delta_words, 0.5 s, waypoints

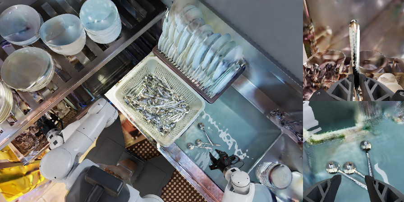R 357 1186 -44, -24 81 54, 92 0 40, 36. L -637 1153 161, -69 30 65, 69 0 73, 6. Camera 1367, 0 98 21, 100 0 0

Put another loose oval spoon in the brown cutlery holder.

R right 0 tipaway 0 open 1 L left 12 down 64 away 13 tipnear 13 ccw 2 tipright 12 close 6
